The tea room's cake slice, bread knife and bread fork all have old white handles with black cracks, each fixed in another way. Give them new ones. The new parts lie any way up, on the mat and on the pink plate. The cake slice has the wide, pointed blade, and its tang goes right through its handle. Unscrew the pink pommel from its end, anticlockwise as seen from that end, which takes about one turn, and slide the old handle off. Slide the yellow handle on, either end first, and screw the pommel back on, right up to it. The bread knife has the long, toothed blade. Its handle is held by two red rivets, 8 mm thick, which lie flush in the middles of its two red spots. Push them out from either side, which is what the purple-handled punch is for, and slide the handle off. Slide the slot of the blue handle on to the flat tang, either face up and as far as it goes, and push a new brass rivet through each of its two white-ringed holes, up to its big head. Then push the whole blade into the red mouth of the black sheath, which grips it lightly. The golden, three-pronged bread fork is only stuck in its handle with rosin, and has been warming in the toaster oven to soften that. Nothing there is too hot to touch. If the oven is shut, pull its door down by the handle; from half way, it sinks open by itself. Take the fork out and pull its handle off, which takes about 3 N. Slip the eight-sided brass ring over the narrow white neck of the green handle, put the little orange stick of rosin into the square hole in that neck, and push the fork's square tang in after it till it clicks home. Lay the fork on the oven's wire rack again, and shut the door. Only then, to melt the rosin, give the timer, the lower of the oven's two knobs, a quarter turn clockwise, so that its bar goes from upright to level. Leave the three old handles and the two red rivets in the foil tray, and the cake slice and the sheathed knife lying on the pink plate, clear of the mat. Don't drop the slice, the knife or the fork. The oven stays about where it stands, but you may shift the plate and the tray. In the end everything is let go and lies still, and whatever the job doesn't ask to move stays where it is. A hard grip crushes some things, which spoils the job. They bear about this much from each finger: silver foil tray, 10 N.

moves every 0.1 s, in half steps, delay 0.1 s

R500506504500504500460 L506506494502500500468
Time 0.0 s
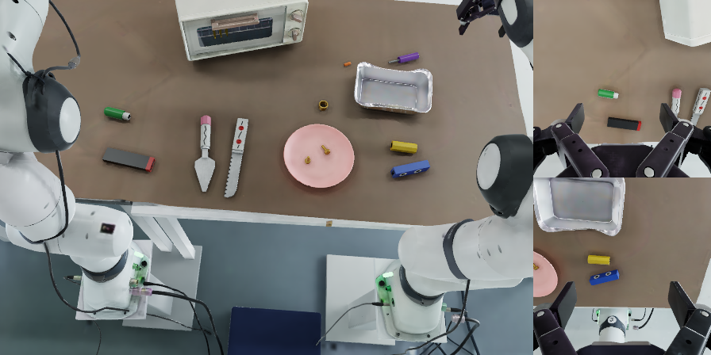C568 R626700417498600492600502494087e608645305 L412701443500600492600499493087e403647330

R499514510500506500460 L511510489502500500468
R498534524500518502460 L530526472506500500470
R497552538500528502476 L547540455510502499487
R495554540500526502492 L548538448510500499500
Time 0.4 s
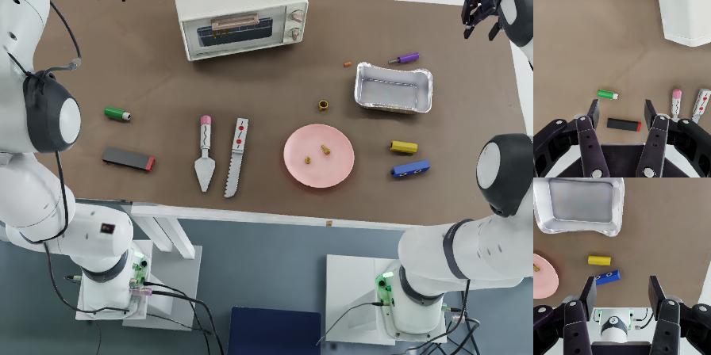C568 R626703418498600492599501488047e608645307 L414704443500600493600499491055e403646328

R493560547500530504500 L553540434512498499500
R489562549500532506500 L553542428514498499500
R488564553500536506500 L555546424516498497500
R490568555500538506500 L558552420516498497500
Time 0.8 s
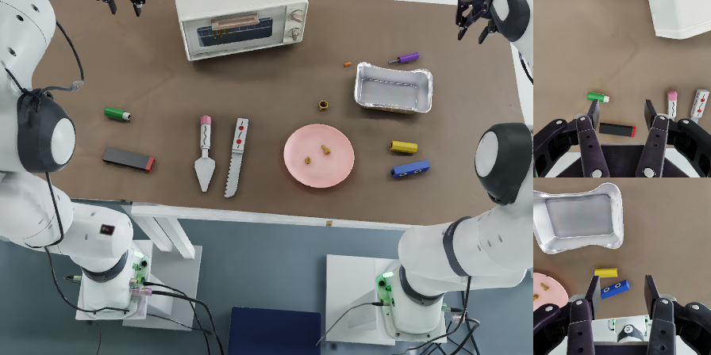C568 R626711424496600492597502474046e609646312 L422711436501600498599499490055e403645319

R490570557500538504500 L560554419516498497500
R490568557500538504500 L560552419516498497500
R490568557500538506500 L563552421516498497500
R488566557500538506500 L561552421516496495500
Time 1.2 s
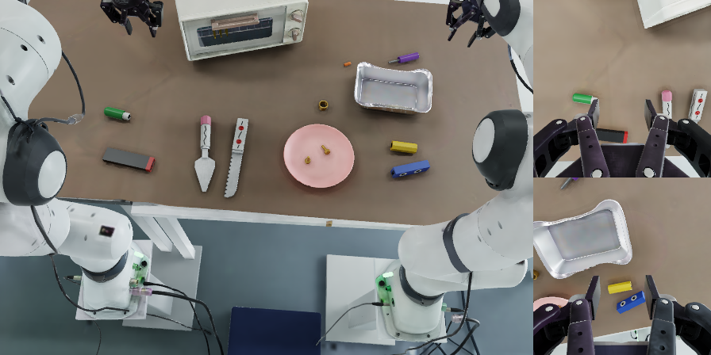C568 R625722431493599492590503457046e610648318 L430719428501600504599500489055e402644308

R490564559500538506500 L561552423516496495500
R490564561500538506500 L559552424516496495500
R492564563498538506500 L559550424516498495500
R493562565498538504500 L559550424516498497500
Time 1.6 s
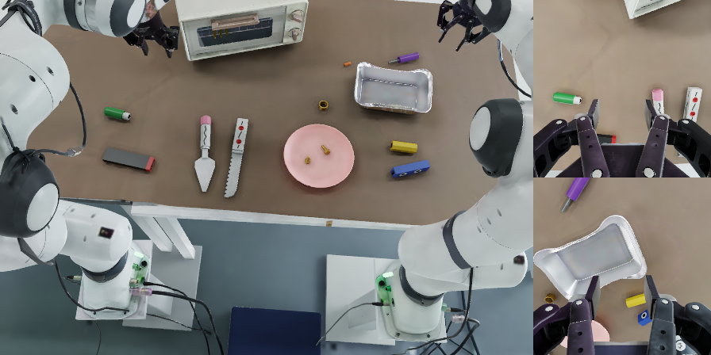C568 R624732437490599492581504442046e611650325 L439727419502599510599499488055e402644299

R493562567498538504500 L559548424516498497500
R493562569498538504500 L559548426516496495500
R491562569498538506500 L557548426516496495500
R491562569498538506500 L557548428516498495500
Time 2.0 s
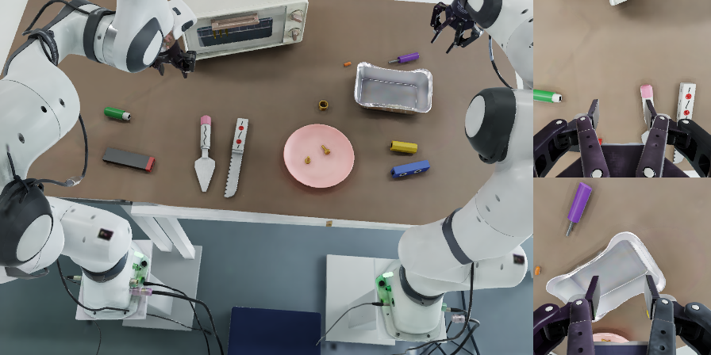C568 R623742443488599492570503428046e612654333 L449735410502599516599500488055e401645291

R493562569498540504500 L555548428518498495500
R493562569498538504500 L555546428518498495500
R493562569498538504500 L555546428516498495500
R493564571498538504500 L553546428516498497500
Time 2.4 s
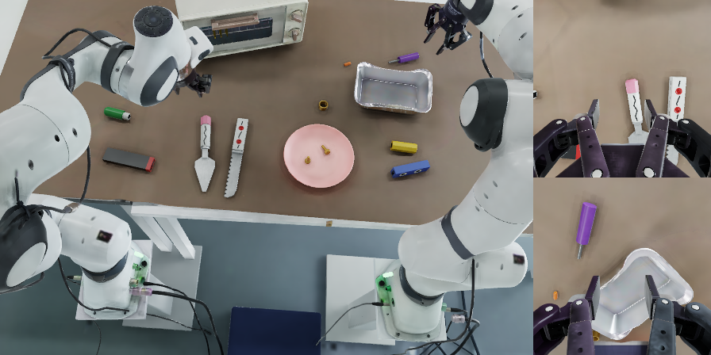C568 R622751450484598492556503417046e613659341 L458743401503597523599500486055e400647286

R495564571496538504500 L553546430516496497500
R495560567496536502500 L553546432516496495500
R495556565496534502500 L553546432516498495500
R494552563498532502500 L551544434516498495500
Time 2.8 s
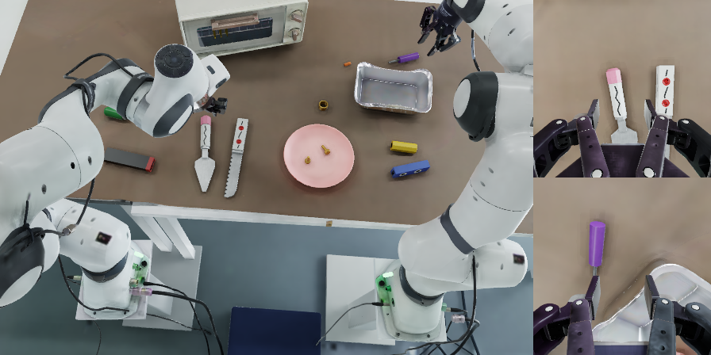C568 R621761457482598492541500409046e614665348 L467752392504596528599500486055e401648282

R496538554500526502500 L551544434516498495500
R497526544500520502500 L551544434516498495500
R499516536502514502500 L548542438516498497500
R500508530502510500500 L533530454512496497500
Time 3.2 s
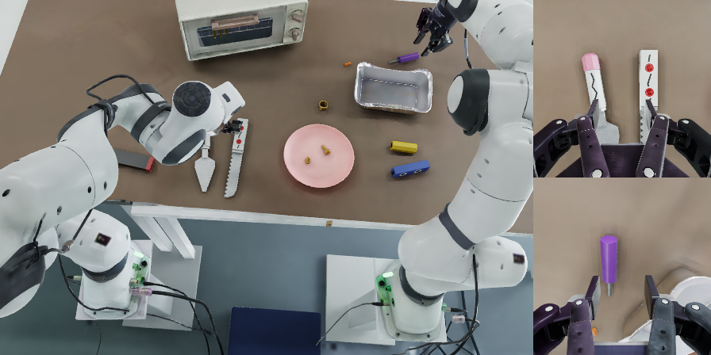C568 R621766461480598493532499405046e615669352 L475759383505594535599500485055e402649280

R500504524502508500500 L527526462510496497500
R499500520502506500500 L522520472510498497500
R497500518 L522520476510498497500
R497500518 L519520481510498497500
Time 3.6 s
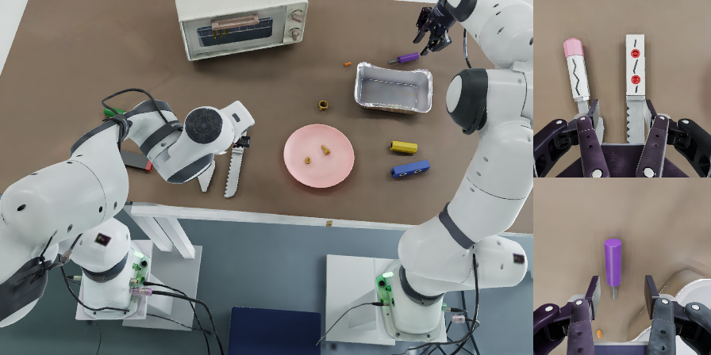C568 R621767462480598493531500405046e615670353 L480763377506592538599500485055e404649278

R497502516 L515518485508496497500
R499502514 L511516491506496498500
R501504510 L508514497506498500500
R500502506 L508512497
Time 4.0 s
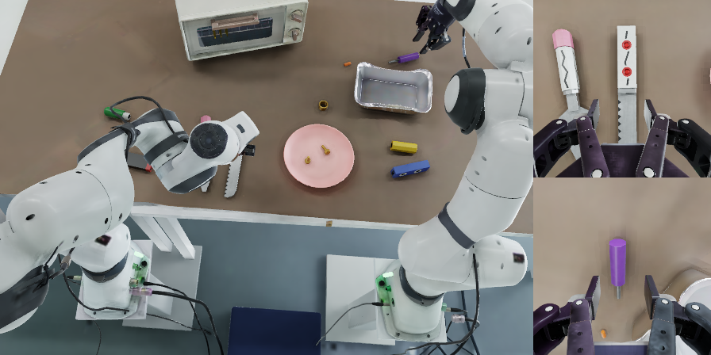C568 R621767464480598494529500404046e614671354 L482765374506591540599500485055e405650277

L508514497
L510514495506498500500
L508514497
L504510502
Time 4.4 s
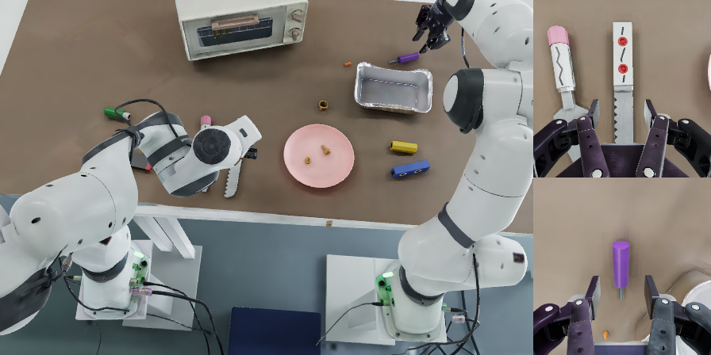C568 R621767465480598494529500404046e614672355 L484766373506591541599500485055e406650277

L500508504
L498506506
L498504506
L498504506
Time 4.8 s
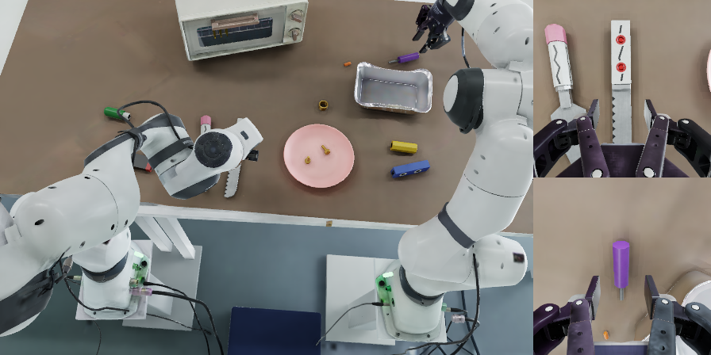C568 R621767465480598494529500404046e614672355 L484766373506591542599500485055e407650277

L498504504
L500504504
hold
hold
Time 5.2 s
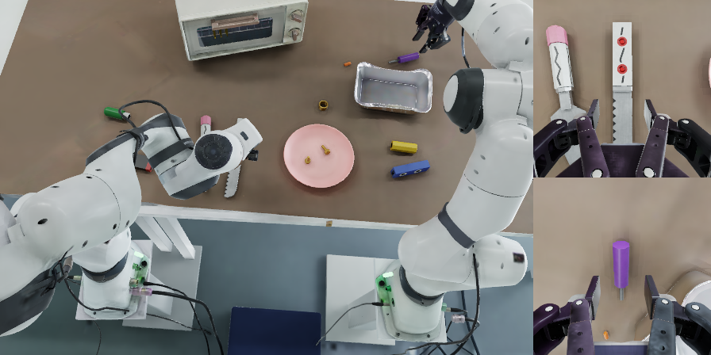C568 R621767465480598494529500404046e614672355 L484767373506590543599500486055e407650277

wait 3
R500502498 L500502500
R498506498 L502506502
R496518498 L502518504
R494530498 L503530508498498498500
R492544499 L501540512
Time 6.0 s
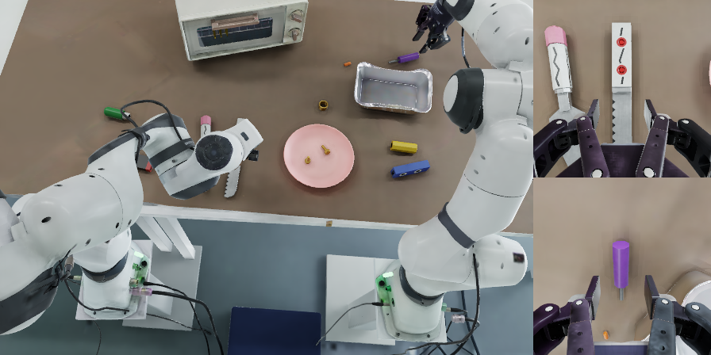C568 R621767464480598494529500404046e614672355 L484768374506590543599500486055e409650279

R490552501 L501546512
R490544501 L501538510
R492542503 L503534508
R492536503 L502528506
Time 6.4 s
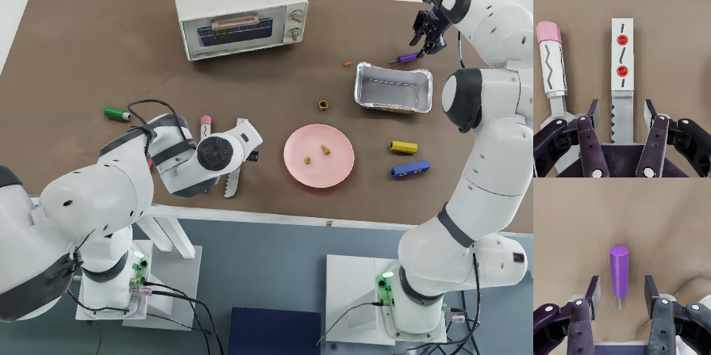C568 R620773464480598494528500404046e614673356 L484774375507590542599499487055e414649283

R492532503 L502524506
R494526502 L502516506
R494526502 L502514506
R494526502 L502514506
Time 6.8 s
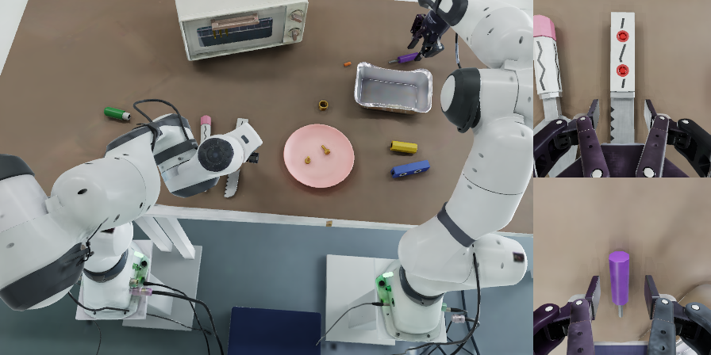C568 R620776464480598494528500404046e614674356 L484778376507590542599499487055e418648286

R492528503 L505516508
R492526503 L504512506
R492524503 L504510506
R494520502 L504508506
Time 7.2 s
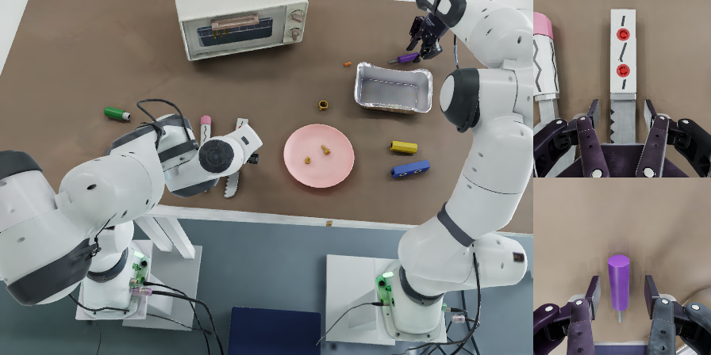C568 R619778464480598494528499404046e614674357 L484780377507590542599499487055e420648287

R494516502 L504504506
R494514502 L504500504
R494512502 L504498504
R494512502 L504498504
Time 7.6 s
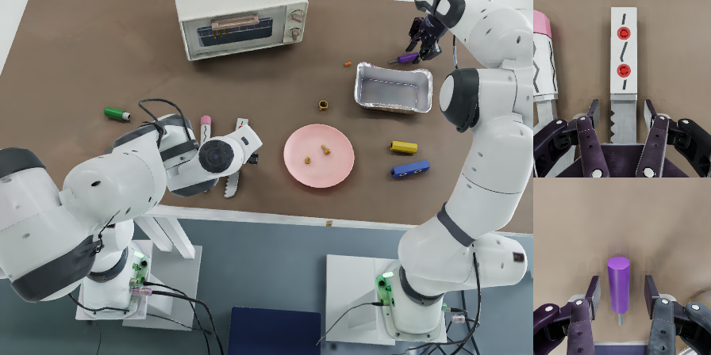C568 R619779464480598494528500404046e614674357 L484781377507590542599499487055e420648288

R494512502 L504498504
R496508502 L504498504
R498504502
hold
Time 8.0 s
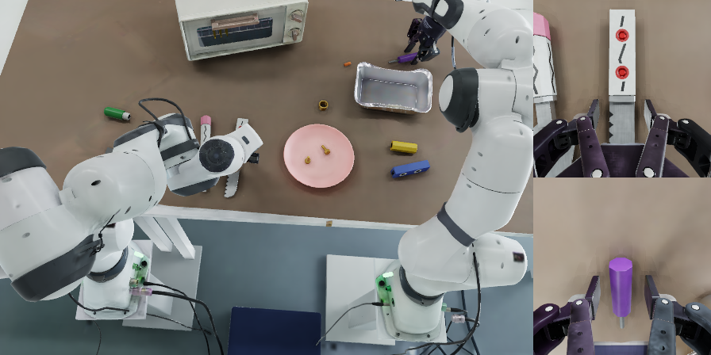C568 R618780464480598494528500404046e613675357 L485780377507590542599499487055e420648289

hold
hold
hold
hold
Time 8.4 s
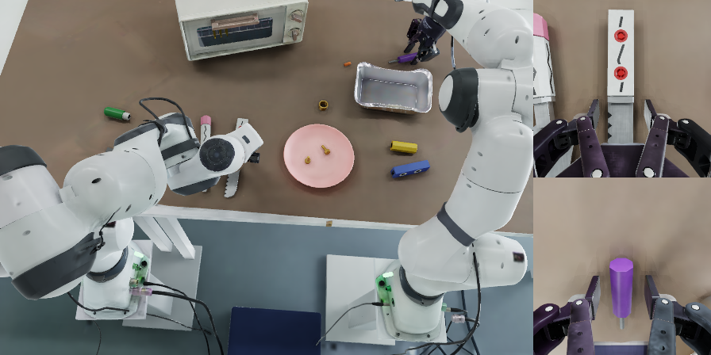C568 R618780464480598494529500404046e613675357 L485780377507590542599498487055e421648289

hold
hold
hold
hold
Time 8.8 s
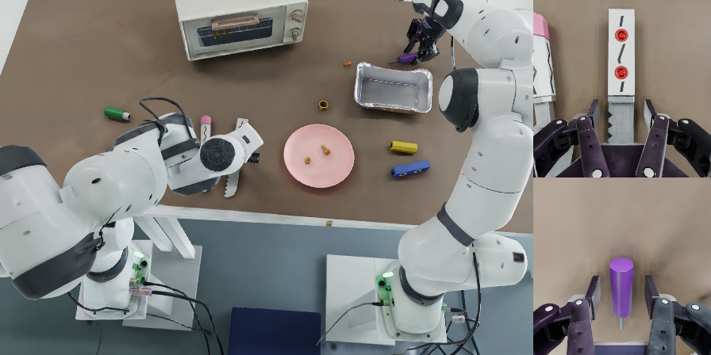C568 R618780464480598494529500404046e613675357 L485780377507591542599499487055e421648289

R502498500500502502460 L498498500500500500460
R502498500500502502460 L498500500500500500460
R504498500500502500460 L498498500500500500460
R502498500500500500471 L498498500500500500463
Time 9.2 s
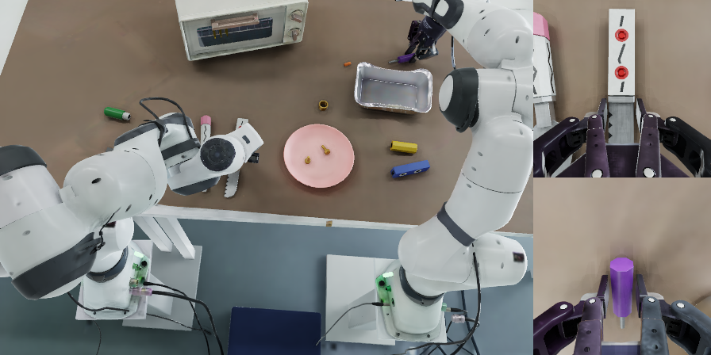C568 R618780464479598494528500404019e614675357 L485780377507591542599499487029e421648289

R502498500500500500480 L498500500500500500470
R500498500500500500480 L498500500500500500470
R500498500500500500480 L498500500500500500470
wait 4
R500494498 L498492500
R500488498 L500486500
R500468498 L500468500500502500490
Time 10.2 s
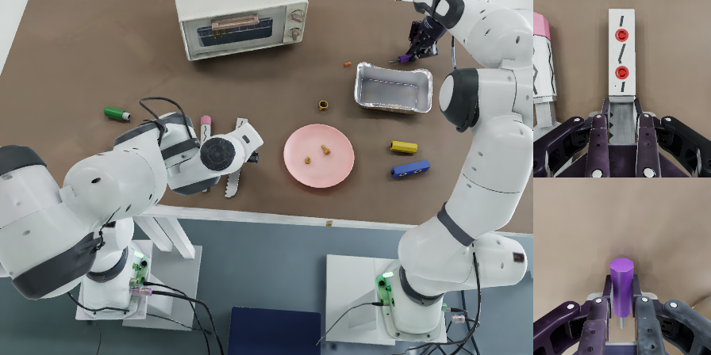C568 R619780464479598495528501404019e614674357 L484780378506591542599499488029e419648289

R498452496502498502490 L504452498500506500490
R497436492504492506490 L510438497498514502490
R495428484507486508490 L514430499498520502490
R492432478511476513490 L524430504498532504490
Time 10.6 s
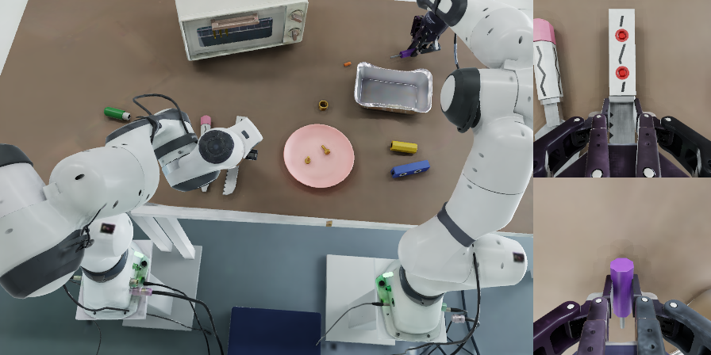C568 R619773466479598498531504405019e614673355 L485775378507592538599500483029e415647289

R490440475513470517490 L531432508496540504490
R488452469517466519490 L545428513494544504490
R487460465519464519490 L559424518490544503490
R488474467515474515490 L555438512492534501490
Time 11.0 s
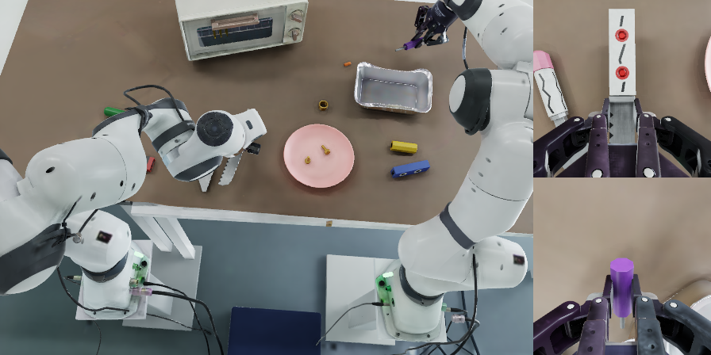C568 R618765466470595503545516412019e616669352 L488766380510593535593503464029e409646291

R488476469515476513490 L565442513492530501490
R486478473517476511490 L573448513490528499490
R486478475519476511490 L579450516490526499490
R486478475519476511490 L592454521490524499490
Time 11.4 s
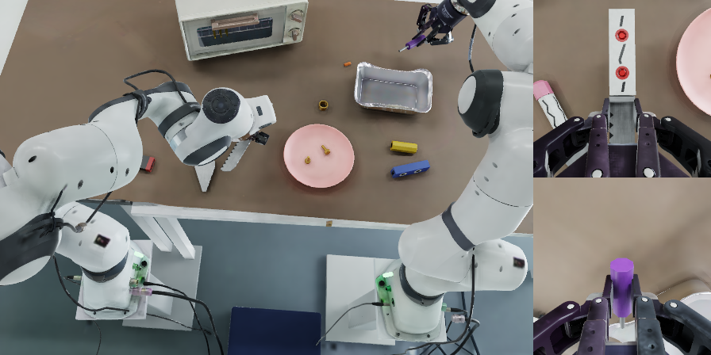C568 R617761465463593506555527421019e618666348 L496757383513594531587504451029e408645294

R488476473521476511490 L598460527490522499490
R488476473521476511490 L600466529490522499490
R490476473521478511490 L605478535492520499490
R490476473521478511490 L607486540494518498490
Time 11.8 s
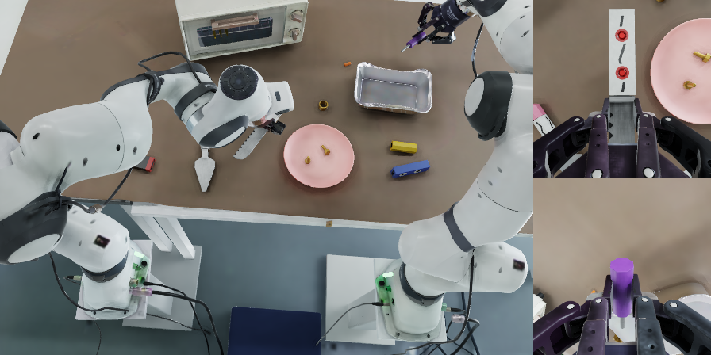C568 R616758464457589511562539432019e619663345 L507751387516595527583502444029e411645303

R488476475523478508490 L609492544496516498490
R490484477517484507490 L585496532496512498490
R490484475516484505490 L587498532496510498490
R488482475519484507490 L589496532498508498490
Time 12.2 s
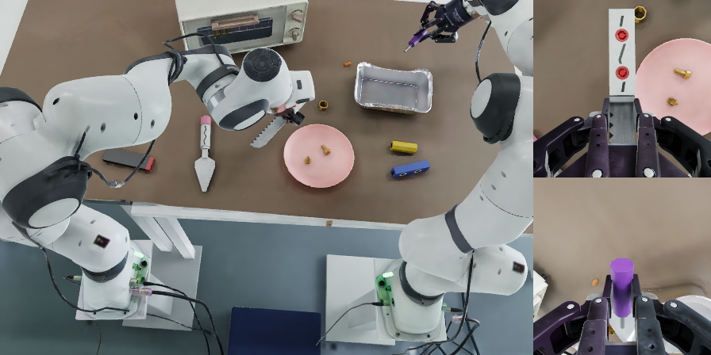C568 R616754463451586515567548443019e620661342 L519750392517596524578501438029e416646315

R488480477521482507490 L599492537498508498490
R490484477516486505490 L584492528
R490484475516486505490 L590494530
R488482475518484505490 L594496531498504498490
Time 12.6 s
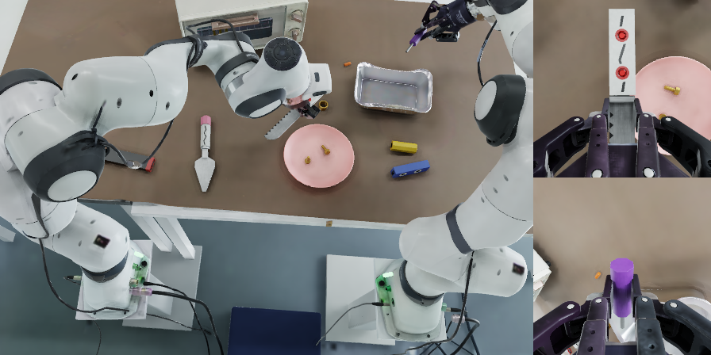C568 R615752462447583519570555454019e621660340 L529750397518596523576501435029e421648325

R488480475523482506490 L605494535
R490486475516486505490 L590494524
R490486473518486505490 L596496523496502496490
R486486471520486505490 L598498527
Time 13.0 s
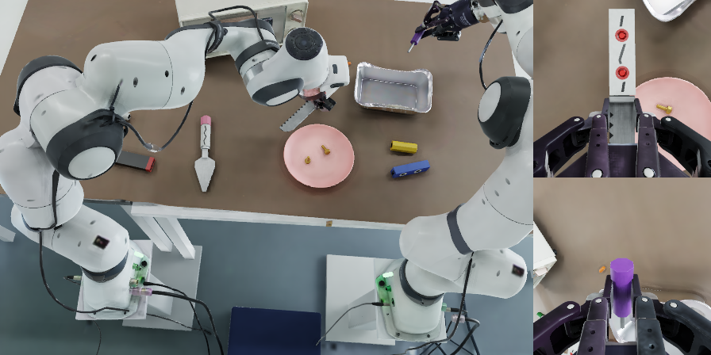C568 R615749462443579522572561467019e621658338 L539750402518596522575502433029e427653335

R484484469522484504490 L607498532498502496490
R488490471516488503490 L590498526
R486490469518488503490 L592506527
R484488469520486503490 L594512529498502498490
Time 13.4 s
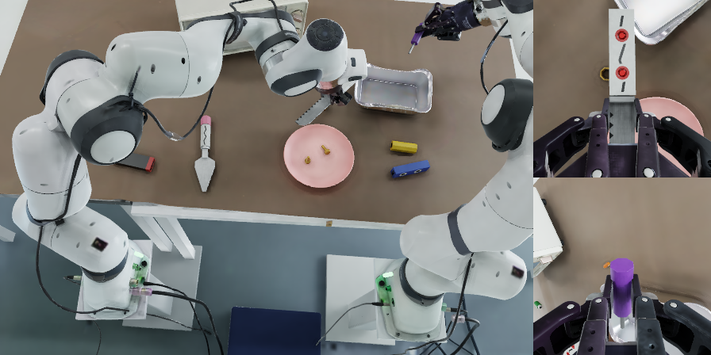C568 R613747460439575525572566479019e621657335 L549750407518596521574501432029e433659343

R482488467524484504490 L605514535
R486492469518490503490 L588510526
R488492467518490503490 L590518528
R485490465522488500490 L592526529
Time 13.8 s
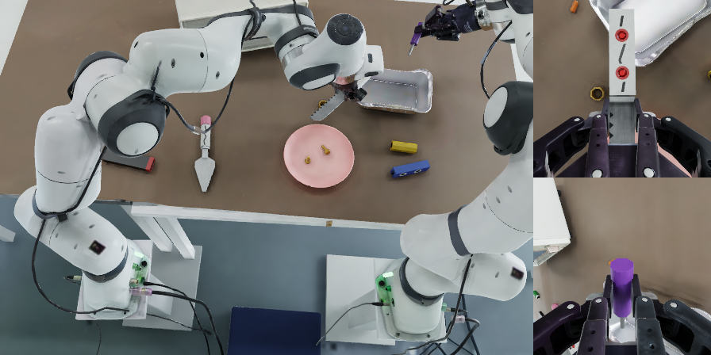C568 R612745459435570529571570492019e621655333 L560753411518596520573501431029e441667349

R481488465526486502490 L599530533
R486492467518490501490 L582522524
R483492465520490501490 L584528524500500496490
R481488463526486502490 L586534528
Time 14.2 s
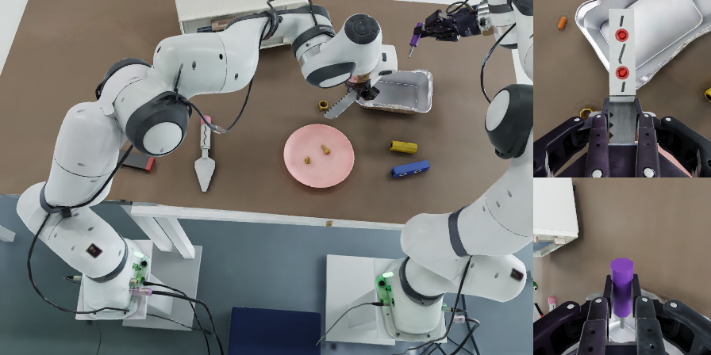C568 R610743457432566532571571506019e620654330 L569758415518596520572501431029e449677353

R481488465526488502490 L578528526
R481486459530486502490 L570524521
R479484455534482502490 L561518516
R475480454540480501490 L545506511
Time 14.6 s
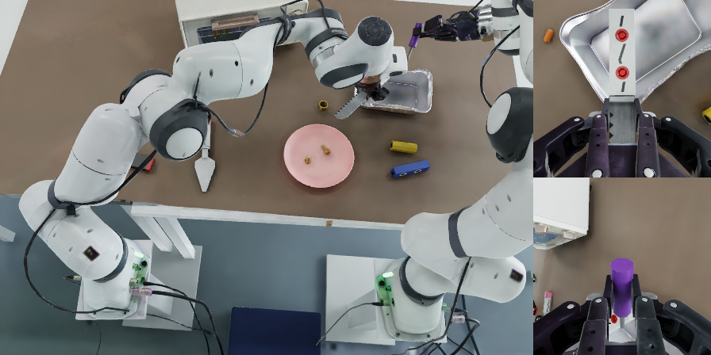C568 R608741455428559537568569524019e620652327 L577764418518596520573500432029e456686355

R472478450542480503490 L533496508
R470476448544480503490 L524490504
R470474446544480503490 L518486501
R470474446546482501490 L514488499
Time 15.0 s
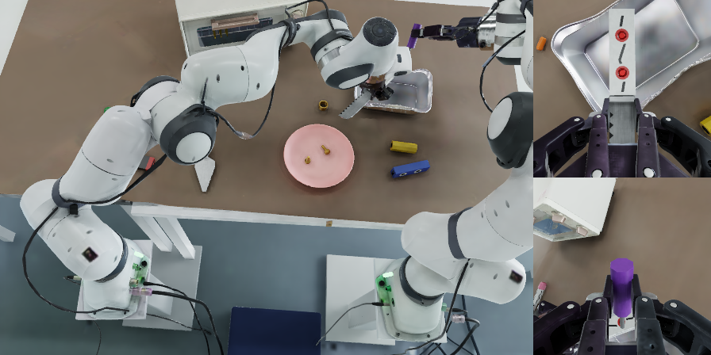C568 R605738452423549542564561547019e618650324 L579764419519596520573500432029e459691355

R470474446546484501490 L510494497
R470478446546486501490 L504502498
R470480446546486501490 L500504500
R470488446548488501490 L498506500
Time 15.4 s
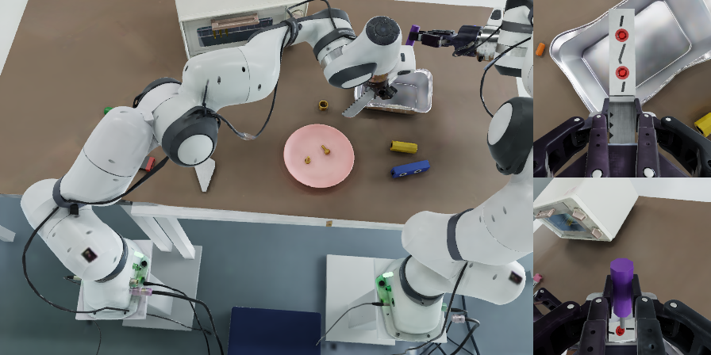C568 R602735448420537547560546566019e617649320 L581763419519596520572500431029e459692354

R470494448548488501490
R472502448548490499490
R472508450546492499490
R477514454538494499490
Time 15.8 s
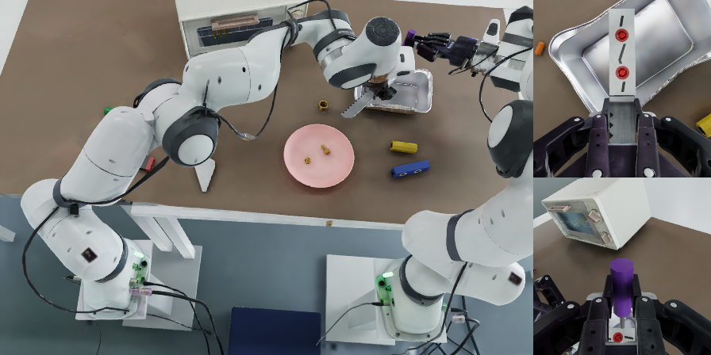C568 R599736443417526550556526579019e617648319 L581764419519596520572500431029e460692354

R479516457530496502490
R483512465520498503490
R488512473512498503490
R492512478506500504490
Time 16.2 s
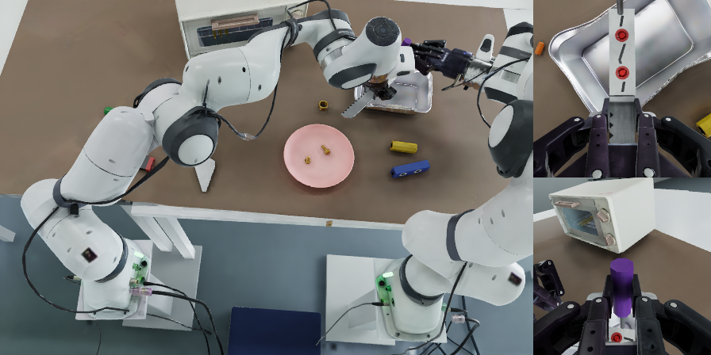C568 R596739440417520552555515582019e617648319 L581764419519596520572500431029e460692354

R493514482
R493516484504500504490
R493516486
R495518486
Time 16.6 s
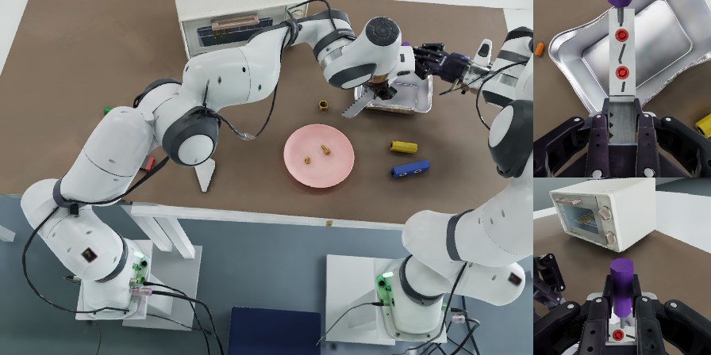C568 R596740439417520552555512583019e617648319 L581763419519596520572500431029e460692354

R495514490
R495512492498498506490
R495510492498498506490
R497508492498500506490
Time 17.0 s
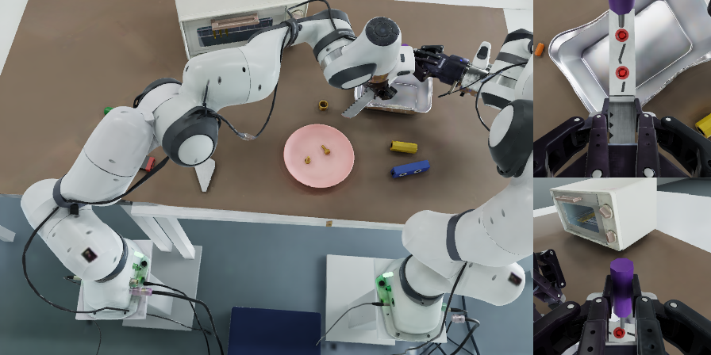C568 R596741438417520552555512583019e617648319 L581763419519596520572500431029e459692354

R498506494498500506490
R498506494498500506490
R498506494
R498506496
R498504498
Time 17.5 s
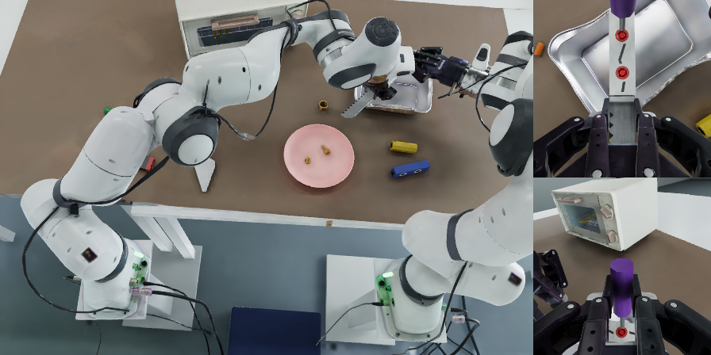C568 R596742437417518552555514583019e618649319 L581764419519596520572500431029e459692354

hold
hold
R496498500
R496498500
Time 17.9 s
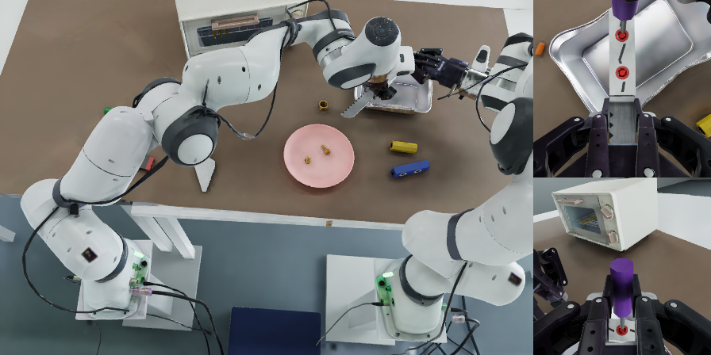C568 R596742437417517552555514582019e618649320 L581763419519596520572500431029e459691354

hold
hold
hold
hold
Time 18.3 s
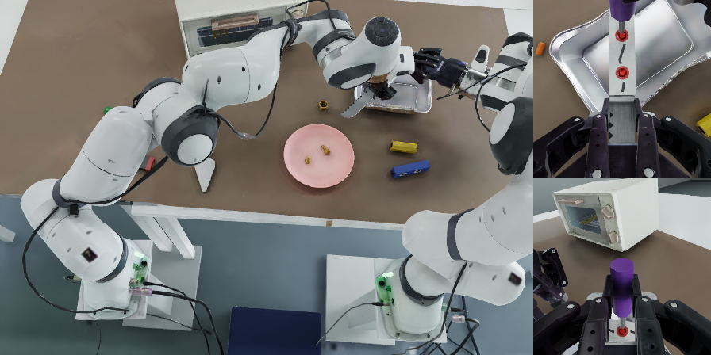C568 R595742437416517552554514583019e618649320 L580763419519596520572500431029e459691354

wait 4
R498502500500500498490
R498504498498498496490
R498508498
R498510498
R500510498
R500512498
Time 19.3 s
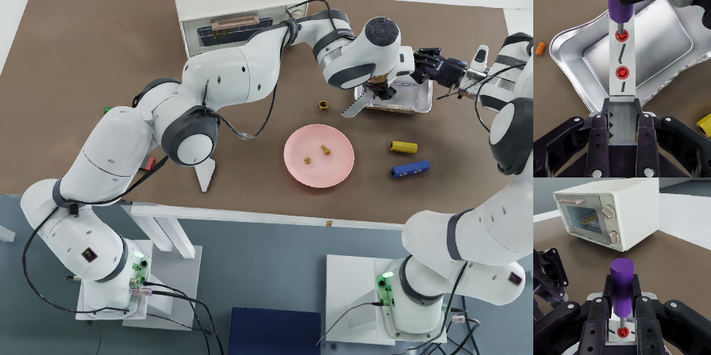C568 R595742437416517552554514583019e618649320 L580763419519596520572500431029e459691354

R500512498
R502512498
R502512498
R502512498
R500510498
R500508498
R498506496
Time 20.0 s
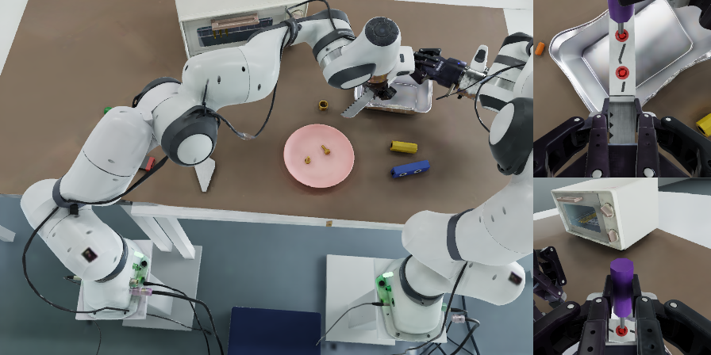C568 R595743437417518552555514583019e618649320 L580763419519596520572500431029e459691354

R500506496
R500504498
hold
hold
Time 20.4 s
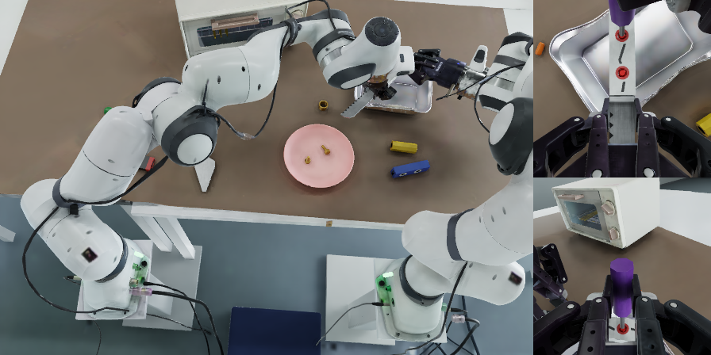C568 R595744437416519551554514583019e618649320 L580763419519596520572500431029e459691354

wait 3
R500502502
R500504500
R500508500
R500512500
R500514500
R498518500
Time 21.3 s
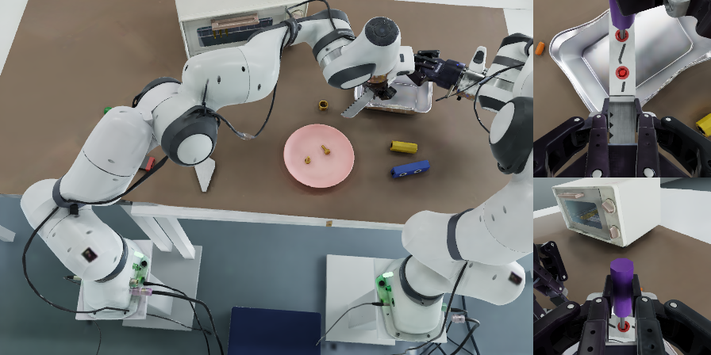C568 R595745437416519551554515583019e618649321 L580763419519596520572500431029e459691354

R498520500
R498518500
R498518500
R498516500
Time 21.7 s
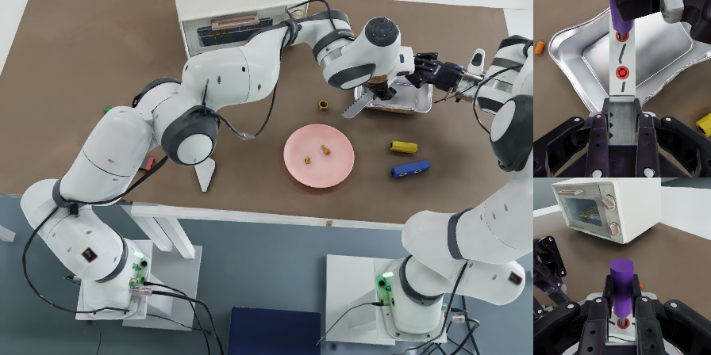C568 R594748436416519551554515583019e619650322 L580764419519596520572500431029e459691354

R498512502
R498508502
R498504502
hold
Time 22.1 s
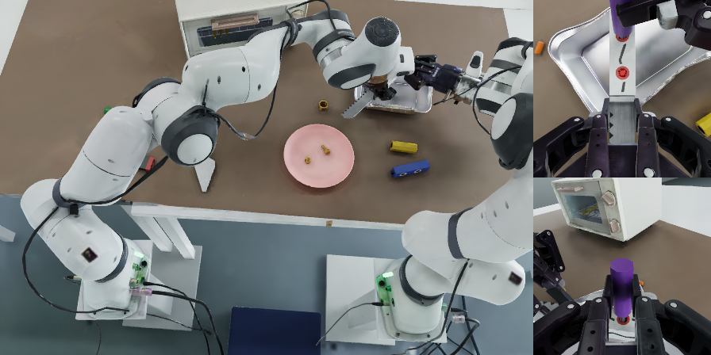C568 R594749436416520551554515583019e620650323 L580764419519596520572500431029e459691354

hold
hold
hold
hold
hold
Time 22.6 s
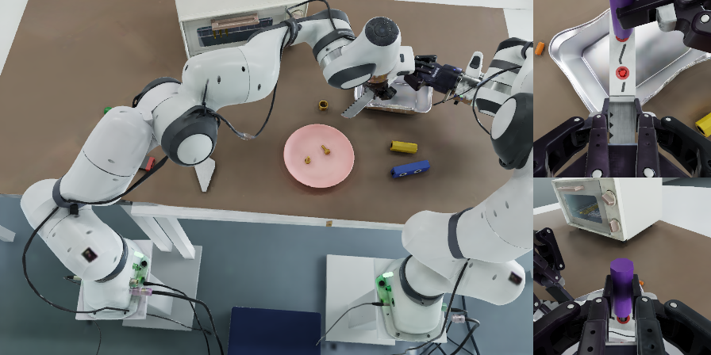C568 R594749436416520551554514583019e620650323 L581763419519596520572500431029e459691354

hold
R500496504
R500494504
R500484504
R502474506
R502462506
R505452508
R504444506
